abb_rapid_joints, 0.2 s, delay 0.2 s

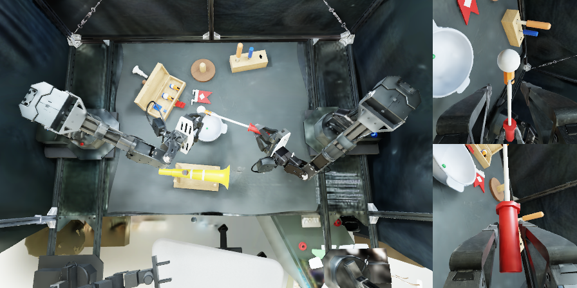R joints 46 1 52 -78 82 78, -23 -159 160, 71 66 -24, 45 -16 88, 21. L joints -24 10 21 -114 -70 -30, 11 32 174, 73 -45 -51, 48 -18 86, 35. Camera -266 -8 1058, 21 -1 -98, -1 -100 1
T_ROB_R: MoveAbsJ [46.2,1.1,51.6,-78.3,81.6,78.4], vmax, fine, tool0;
T_ROB_R: g_MoveTo 21.5;
T_ROB_L: MoveAbsJ [-24.0,10.2,21.4,-114.0,-69.6,-30.1], vmax, fine, tool0;
T_ROB_L: g_MoveTo 35.0;

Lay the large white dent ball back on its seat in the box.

T_ROB_R: g_MoveTo 0.0;
T_ROB_L: MoveAbsJ [-23.5,10.2,21.5,-113.5,-69.3,-30.1], vmax, fine, tool0;
T_ROB_L: g_MoveTo 33.7;
